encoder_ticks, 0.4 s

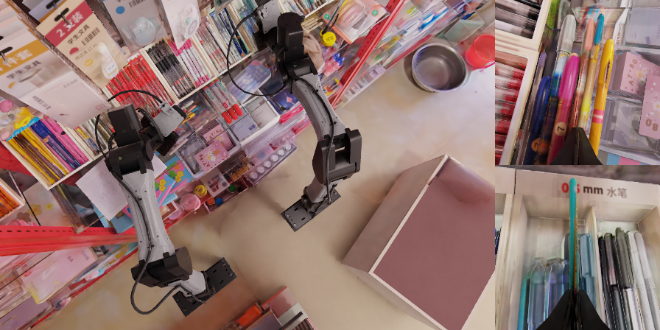R joints -18 100 86 -1 -10 -11, 530 -372 78, 96 -14 -23, -11 -98 14, 5. L joints -19 110 116 -62 23 55, 427 11 20, 36 -55 -76, -93 -24 -27, 0. Camera 62 7 802, 18 -13 -98, -59 -81 0
1843,3182,3030,2042,1937,1928,5,1830,3298,3372,1340,2315,2671,0

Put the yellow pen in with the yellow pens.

1843,3182,3029,2040,1937,1928,19,1830,3298,3372,1341,2315,2671,17
